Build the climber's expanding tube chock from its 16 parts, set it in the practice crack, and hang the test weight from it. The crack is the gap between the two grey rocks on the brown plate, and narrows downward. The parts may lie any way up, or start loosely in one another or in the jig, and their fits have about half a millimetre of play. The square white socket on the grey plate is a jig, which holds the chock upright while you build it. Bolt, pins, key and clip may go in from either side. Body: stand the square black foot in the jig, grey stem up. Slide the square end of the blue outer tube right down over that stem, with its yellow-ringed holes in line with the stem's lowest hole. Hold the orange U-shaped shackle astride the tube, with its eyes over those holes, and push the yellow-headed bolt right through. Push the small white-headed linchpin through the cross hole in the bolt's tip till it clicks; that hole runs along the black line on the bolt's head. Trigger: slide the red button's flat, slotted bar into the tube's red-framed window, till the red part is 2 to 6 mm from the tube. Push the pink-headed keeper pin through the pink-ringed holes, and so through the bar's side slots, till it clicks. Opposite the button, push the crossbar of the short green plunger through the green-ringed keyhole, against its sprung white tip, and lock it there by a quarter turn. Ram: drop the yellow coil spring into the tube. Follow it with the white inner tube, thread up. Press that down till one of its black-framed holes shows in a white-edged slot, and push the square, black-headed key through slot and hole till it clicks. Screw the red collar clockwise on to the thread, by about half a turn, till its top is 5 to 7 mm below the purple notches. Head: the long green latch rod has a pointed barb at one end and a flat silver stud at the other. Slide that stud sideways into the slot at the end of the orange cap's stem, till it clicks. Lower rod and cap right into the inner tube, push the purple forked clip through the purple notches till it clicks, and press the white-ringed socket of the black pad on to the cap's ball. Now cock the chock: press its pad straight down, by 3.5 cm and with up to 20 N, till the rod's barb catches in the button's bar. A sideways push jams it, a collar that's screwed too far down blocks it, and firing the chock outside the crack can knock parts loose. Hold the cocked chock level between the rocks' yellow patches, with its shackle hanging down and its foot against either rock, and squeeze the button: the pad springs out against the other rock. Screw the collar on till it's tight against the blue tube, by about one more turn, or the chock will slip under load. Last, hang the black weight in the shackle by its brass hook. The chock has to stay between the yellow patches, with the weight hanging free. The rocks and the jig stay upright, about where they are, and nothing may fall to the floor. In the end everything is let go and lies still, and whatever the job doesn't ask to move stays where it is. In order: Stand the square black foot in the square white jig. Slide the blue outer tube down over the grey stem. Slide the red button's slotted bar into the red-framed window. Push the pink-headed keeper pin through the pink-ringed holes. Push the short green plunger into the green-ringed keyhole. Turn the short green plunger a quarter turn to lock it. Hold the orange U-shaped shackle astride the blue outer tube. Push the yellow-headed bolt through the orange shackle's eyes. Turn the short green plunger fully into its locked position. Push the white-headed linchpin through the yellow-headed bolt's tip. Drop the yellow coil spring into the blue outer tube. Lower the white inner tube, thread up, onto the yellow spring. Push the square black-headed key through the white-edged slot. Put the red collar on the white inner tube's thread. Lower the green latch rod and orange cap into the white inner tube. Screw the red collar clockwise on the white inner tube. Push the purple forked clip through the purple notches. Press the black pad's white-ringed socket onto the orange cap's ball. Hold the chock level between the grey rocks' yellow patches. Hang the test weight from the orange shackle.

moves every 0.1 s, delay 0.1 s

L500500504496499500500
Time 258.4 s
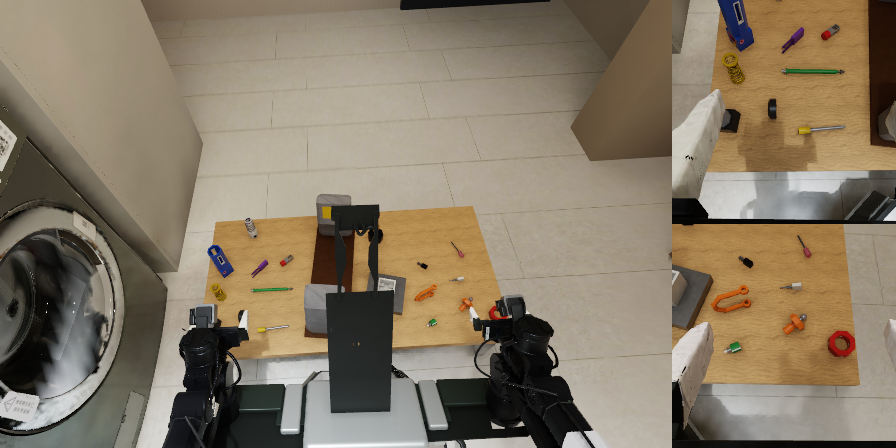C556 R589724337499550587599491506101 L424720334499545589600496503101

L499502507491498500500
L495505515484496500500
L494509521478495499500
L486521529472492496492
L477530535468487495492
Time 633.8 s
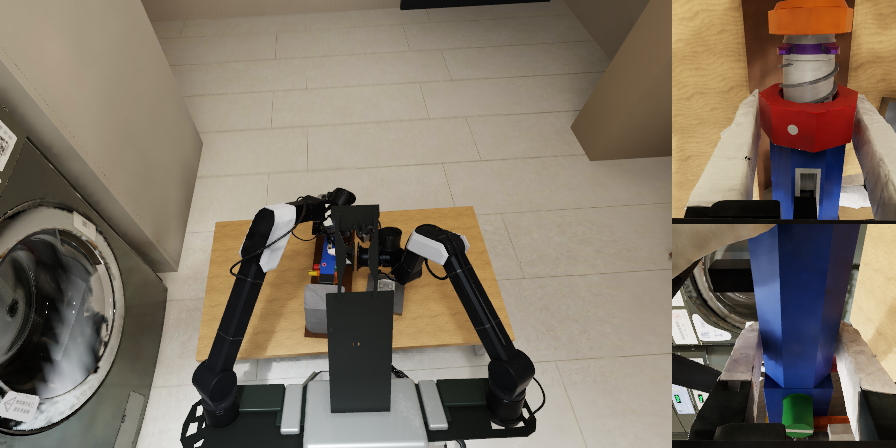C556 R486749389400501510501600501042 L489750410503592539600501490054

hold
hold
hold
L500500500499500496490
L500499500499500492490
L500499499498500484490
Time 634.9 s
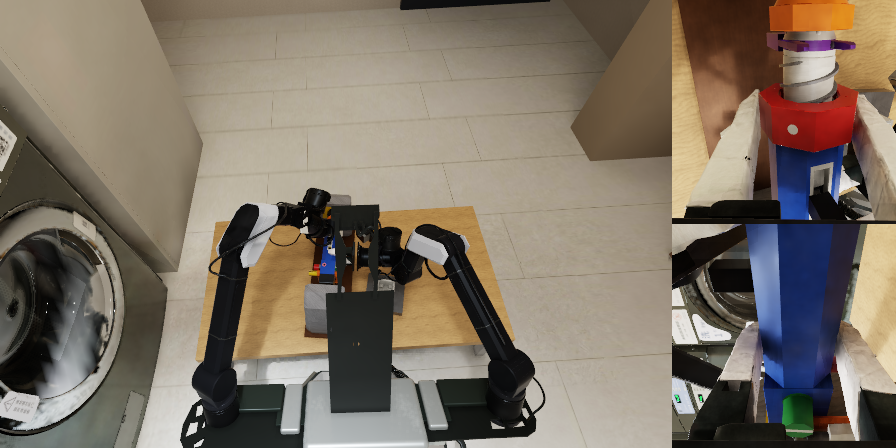C556 R486749389400501510501600501042 L490750409541584535591460490054

L498498500498499480490
L497498500499499483490
L497498501499500488490
L498498501499500492490
L499498500500500496490
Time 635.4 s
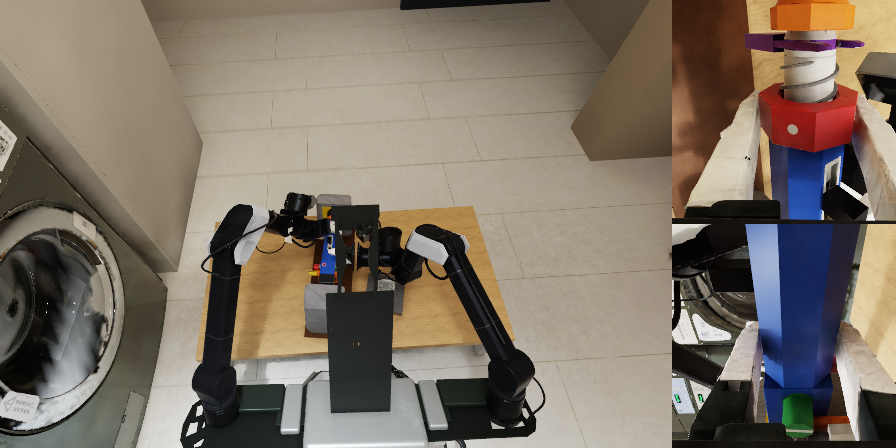C556 R486749389400501509501600501042 L490749409564569532575434491054

L499498500
L499498500
L499498500
L499498500
L499498500
L499498500
L499498500
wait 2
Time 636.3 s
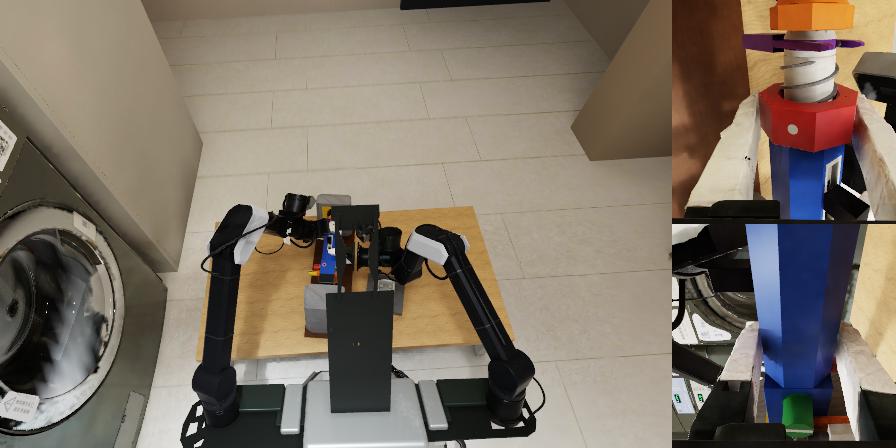C556 R486749389400501509501600501042 L490749409566568533573433491054

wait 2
L500500500499500495490
L500500499498500491490
L500501499498500485490
L500501500498500480490
L500502500498500480490
L500502500498500482490
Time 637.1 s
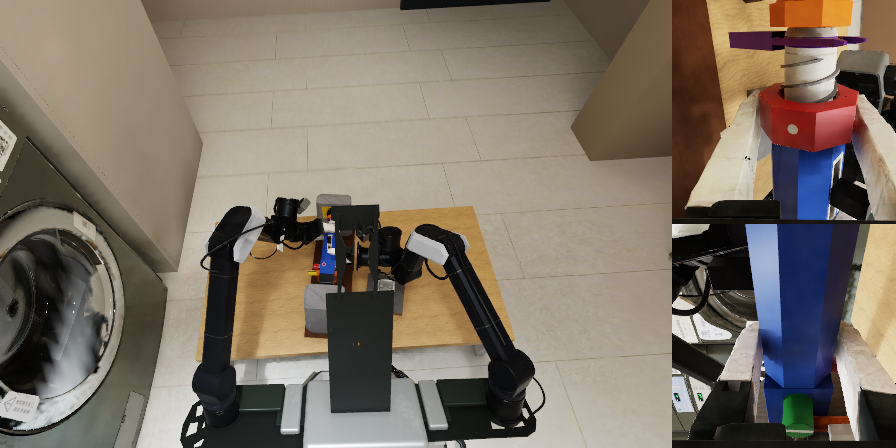C556 R486748389400501509501600502042 L490748409581551531555417493054

L500502500499500487490
L500503500499500491490
L500503500500500496490
L500503500
L500502500
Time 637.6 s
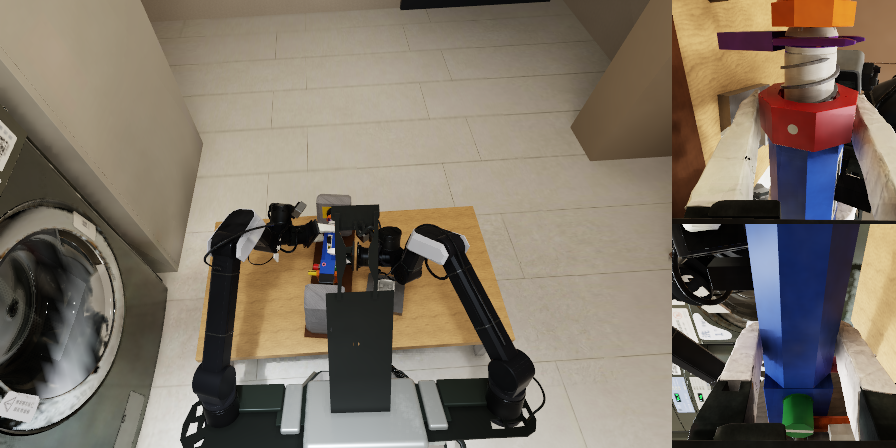C556 R486748389400501509501600502042 L490748409588536530540408494054

L500503500
L500502500
L500502500
L500502500
L500502500
L500502500
L500502500
hold
L500501500499500495490
L500500500499500491490
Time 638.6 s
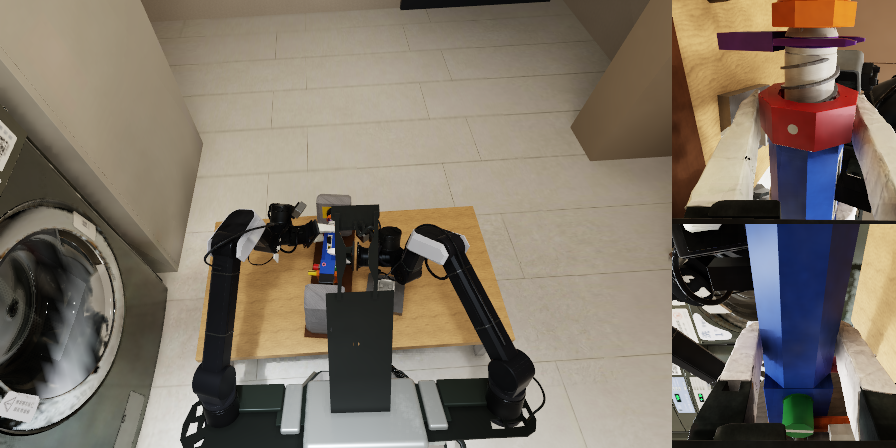C556 R486748389400501509501600501042 L490748409589535530538408494054

L499500500499500490490
L499501500499500492490
L498502500500500496490
L498501500
L498501500
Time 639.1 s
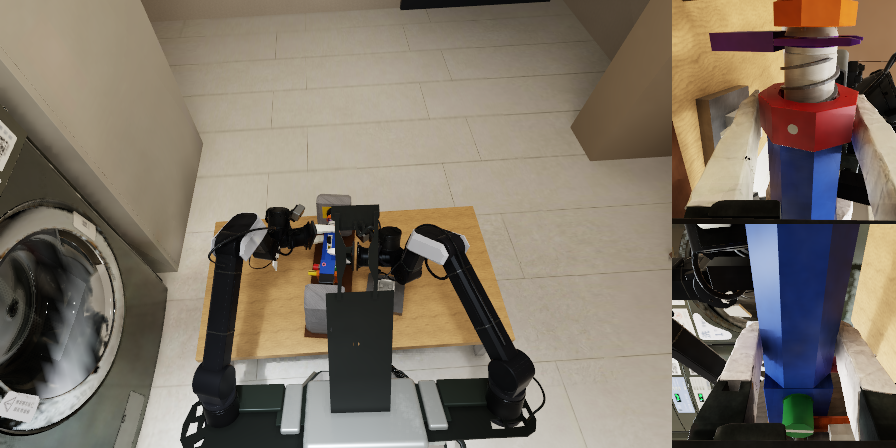C556 R486748389400501509501600501042 L490748409593524529526404495054

L498501500
L498502500
L498502500
L498501500
hold
L499501500
L499501500
L499501500
L499501500
L499501500
L499501500499500500515
L499501500499500500515
L499501500500500500513
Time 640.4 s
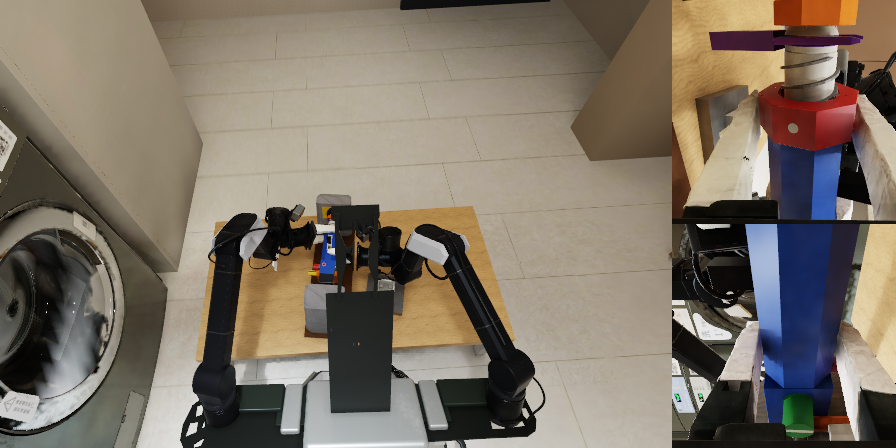C556 R486748389400501509501600501042 L489748409593524529526404496060

L503498500
L503498500
L502499500
L502499501
L500499501501499505500
L499499501502499510500
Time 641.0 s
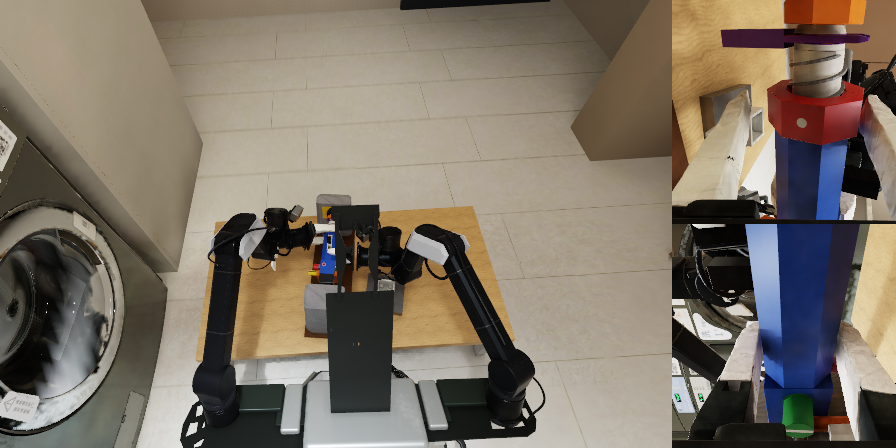C556 R486748389400501509501600501042 L489749409592525530528404496068

L499497500502499518500
L500497500503500523500
L501498499502500529500
L502497499502500533500
L503497499503500535500
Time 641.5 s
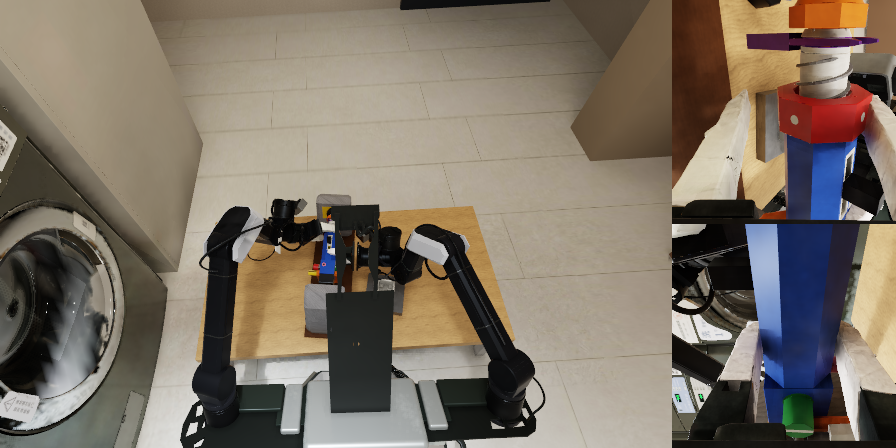C556 R486748389400501509501600501042 L487749410573559534564424493068

L503497499503500534500
L504498498503500531500
L504499498502501529500
L504501498501501524500
L504502498501501519500
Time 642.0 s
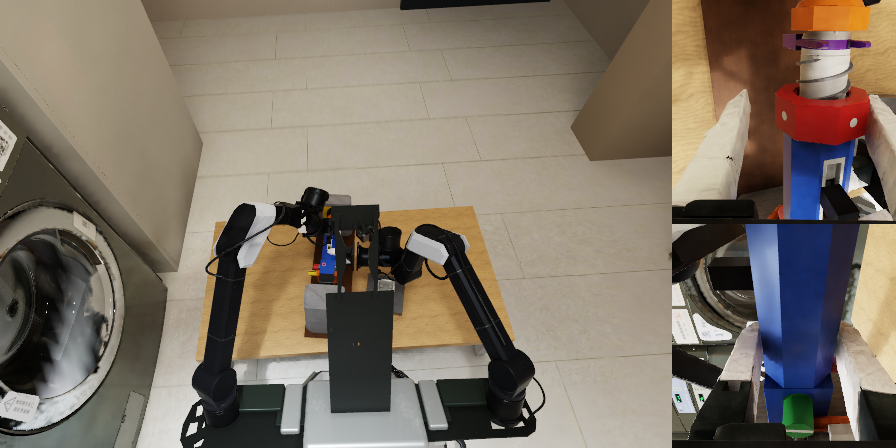C556 R486748389400501509501600501042 L486748410528588538596472492068

L504501499501501513500
L503502499500501509500
L503501500500500504500
L502500500
L501500500500500500460
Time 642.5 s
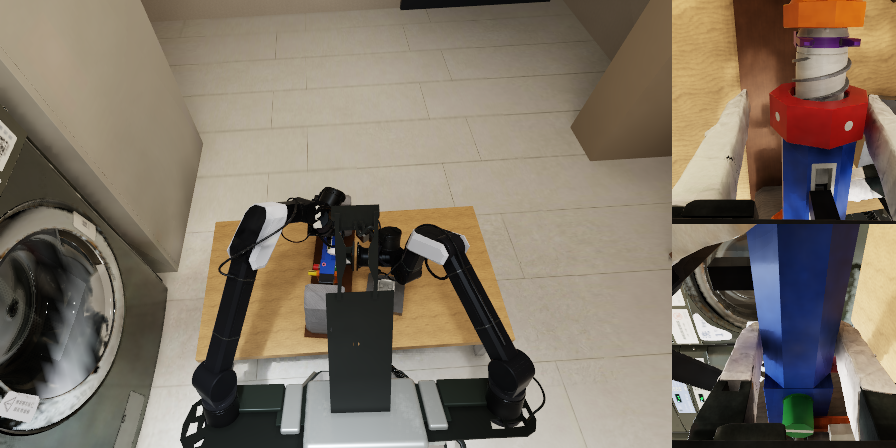C556 R486748389400501509501600501042 L487749409512591539599490492068

L501500500500500500460
L498500500500500502460
L498501499500500501460
L498501499500500501460
L498500500500500501460
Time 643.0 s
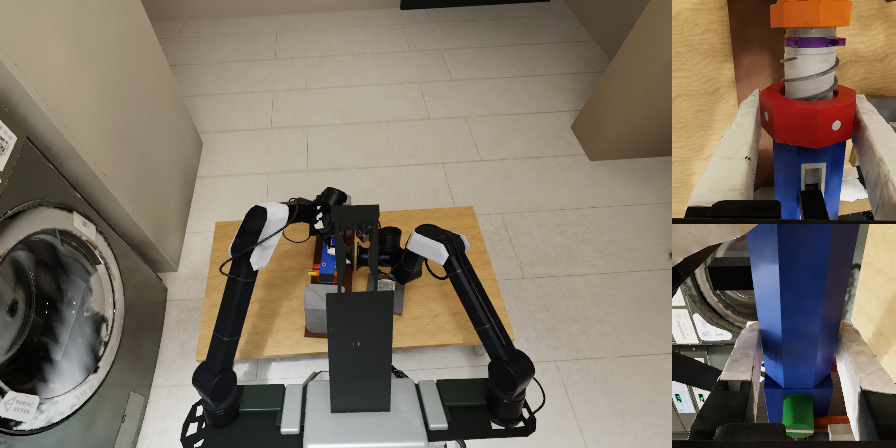C556 R486748389400501509501600501042 L488749409513591539599490491054

L499500500499500497490
L499500500499500493490
L498500500499500486490
L499500500498500482490
L498500500498500481490
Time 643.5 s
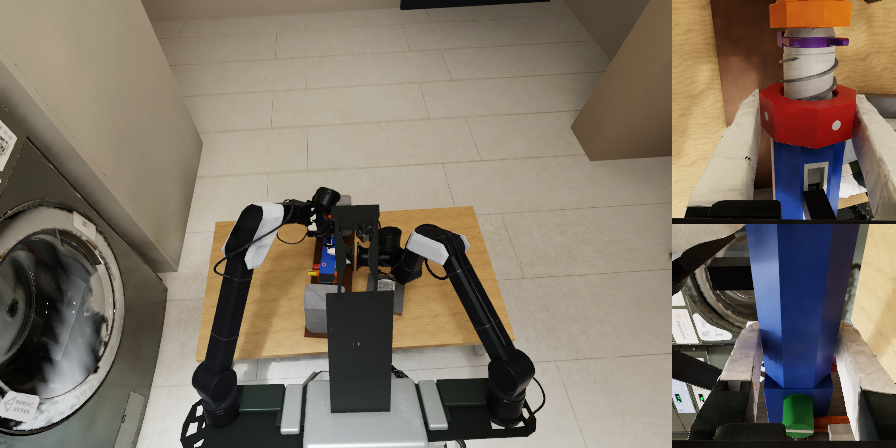C556 R486748389400501509501600501042 L489749409525589538597476491054

L499500500498500480490
L499501500498500482490
L499500500499500485490
L498500500500500490490
L498500500500500493490
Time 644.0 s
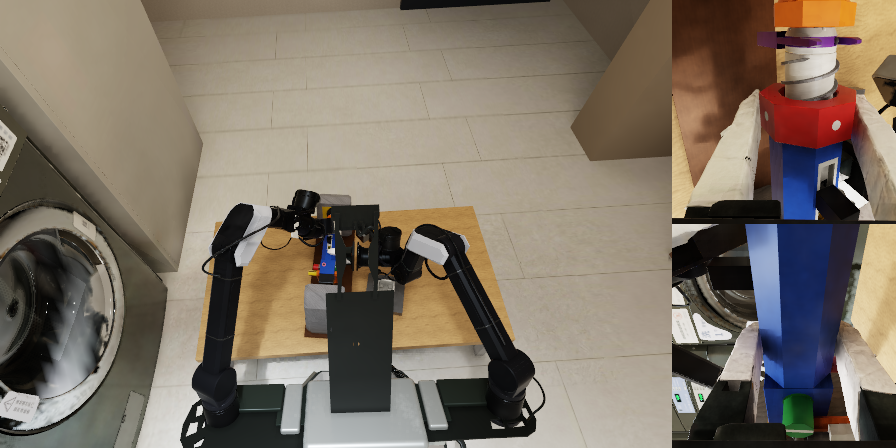C556 R486748389400501509501600501042 L489748409551578535585448492054

L498500500500500496490
hold
hold
hold
hold
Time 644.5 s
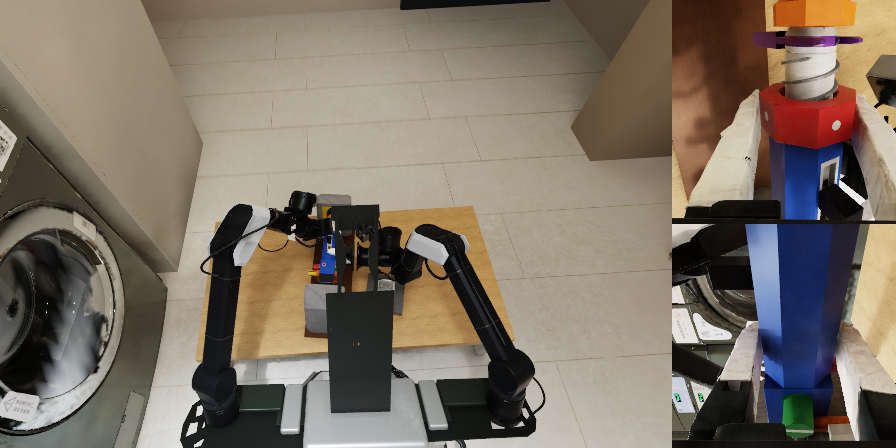C556 R486748389400501509501600501042 L489748409555576535583444492054

hold
hold
hold
hold
L500502500499501496490
L501503499498501491490
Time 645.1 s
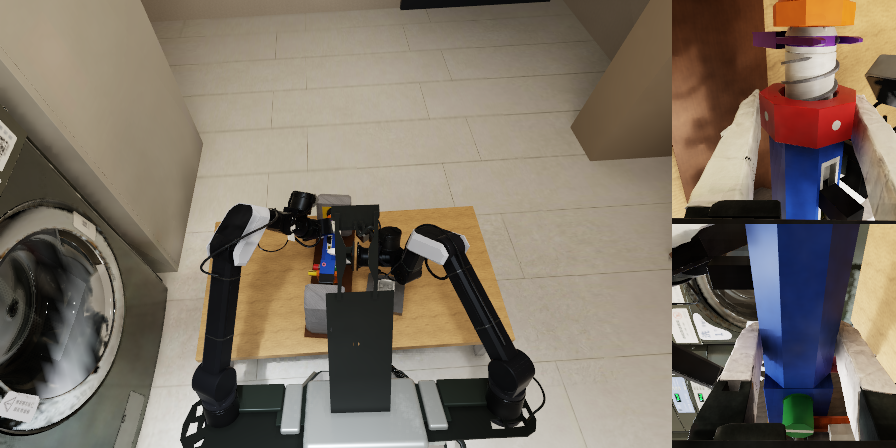C556 R486748389400501509501600502042 L489748409556575535582443492054

L500503499497500484490
L500503500497500480490
L500502500497500480490
L501502500498499482490
L502503500498499487460
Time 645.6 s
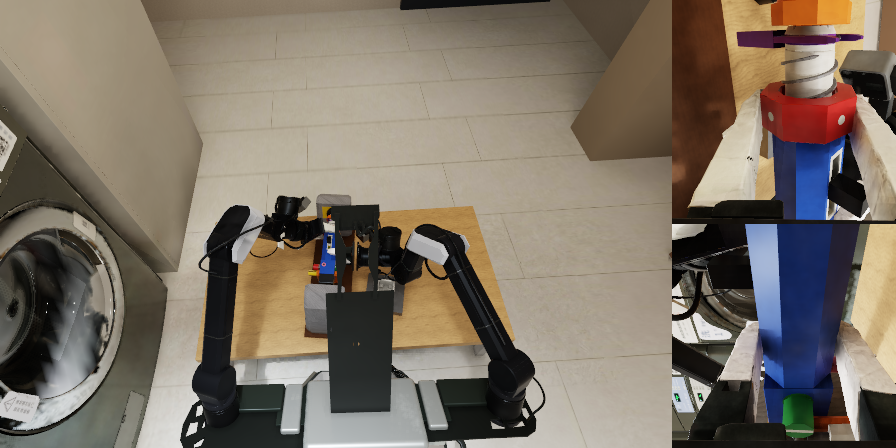C556 R486748389400501509501600502042 L489748409576556532562422492051

L503504499498500491460
L503503500499500495460
L503504499
L503503499
L503503499
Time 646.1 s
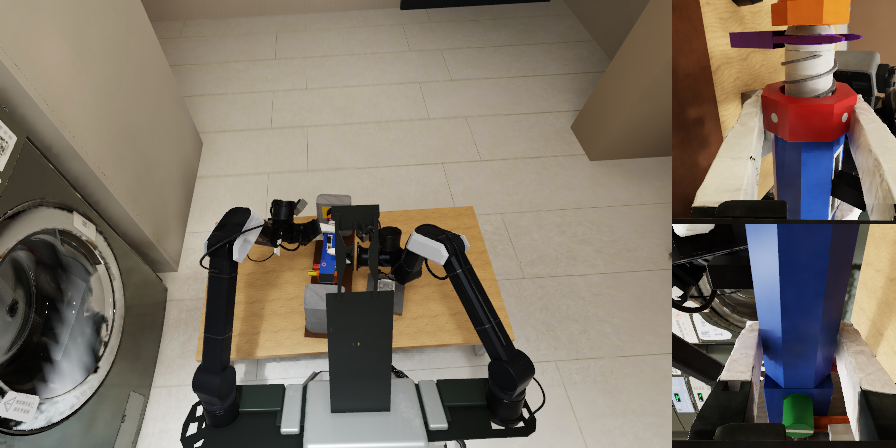C556 R486748389400501509501600502042 L489748409581548532553416493050

L502503500
L503503500
L503503499
L502503499
L502503499
L502503499
L502503499
L502503499
L502503499
L502503499498500495490
L503503499498500489490
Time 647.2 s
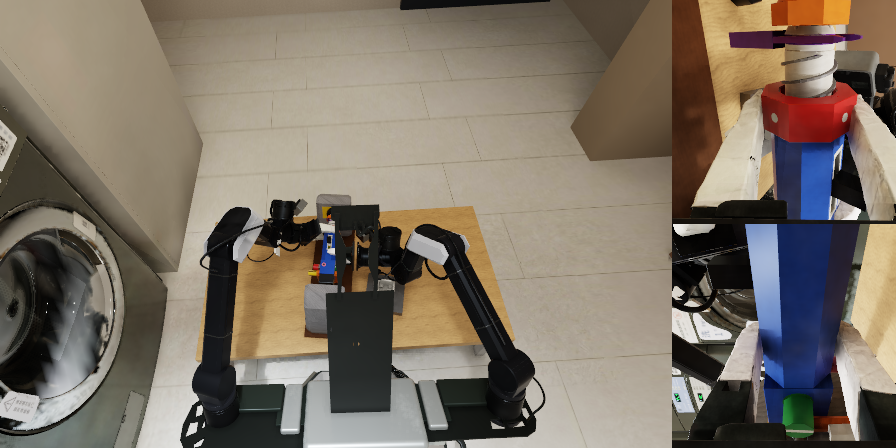C556 R486748389400501509501600502042 L489748409582547532552415493050

L503503499498500484490
L502502500498500482490
L502502500498500486490
L501502499499500491490
L501502500499500495490
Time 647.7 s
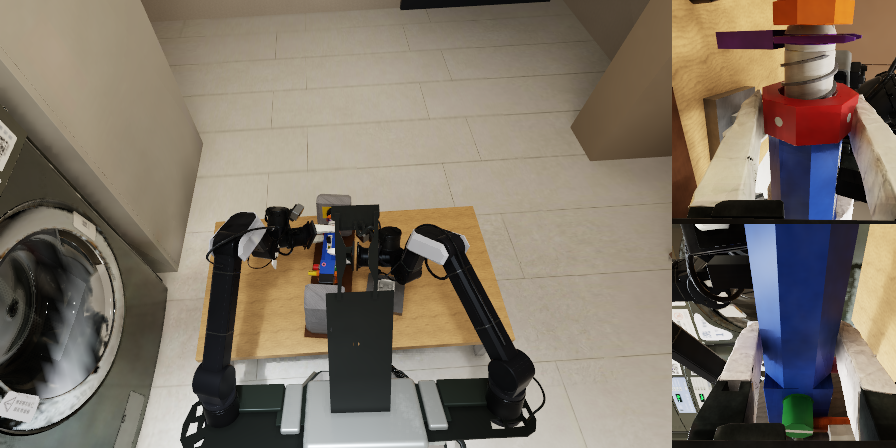C556 R486748389400501509501600501042 L489748409591526531529404495052

L501502500
hold
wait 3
L501502499
hold
R500500500500500500514 L500500500500500500524
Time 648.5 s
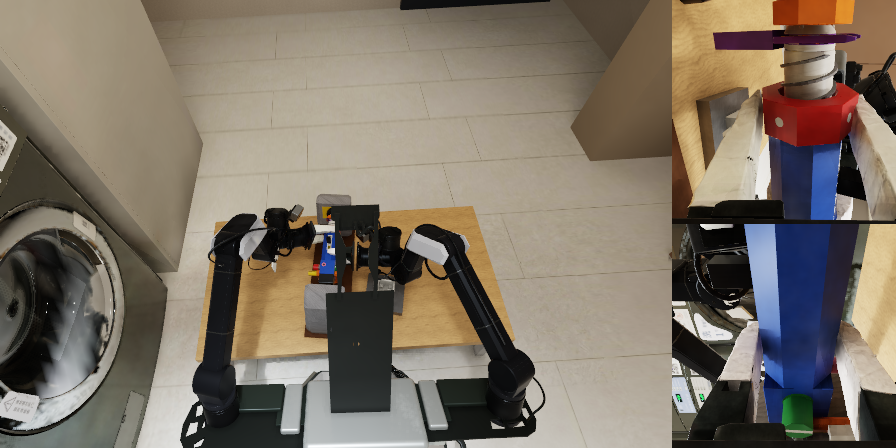C556 R486748389400501509501600501042 L489748409592523531526404495052

R500500500500500500514 L500499500500500500524
R500500500500500500512 L500499501500500500520
R500496502 L500494502
R506495502 L495491501
R511495501 L490490499
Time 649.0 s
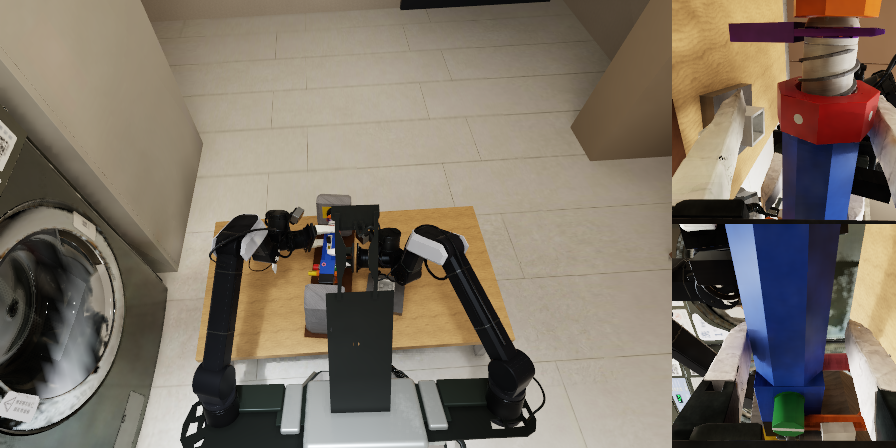C556 R486750388400502508502600499055 L489750408592524530526404497074

R519498501 L482488497
R525498502 L477486496
R522498502 L480487498503500500500
R517497502 L485488499503500500500
R509497501 L493490500
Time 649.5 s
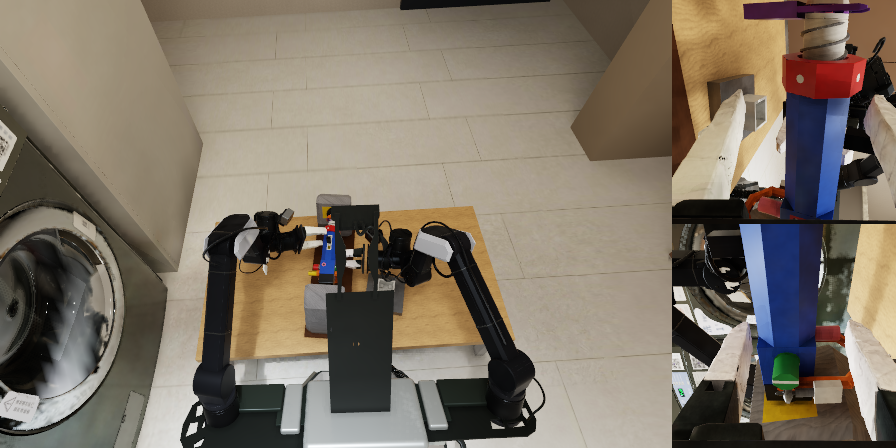C556 R494750387400502508502600499055 L481748406592524530526403498074

R504497502 L497491501
R502497503 L500492501
R501497503 L500492501
R501497503 L500492502
R501497503 L500492502
R501497503 L500494502
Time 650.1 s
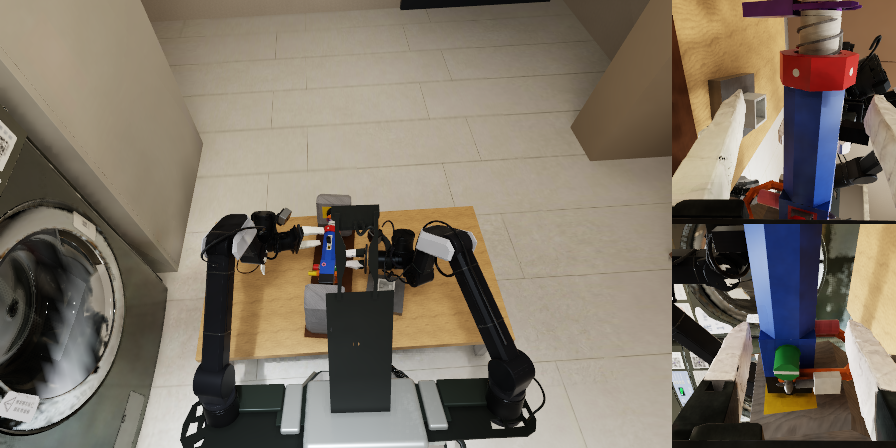C556 R495750387400502508502600499055 L480747406592524530526404497074

R501498502 L500497501
hold
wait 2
R503504505504502499500
R505508509509503498500
R511516517516505495500
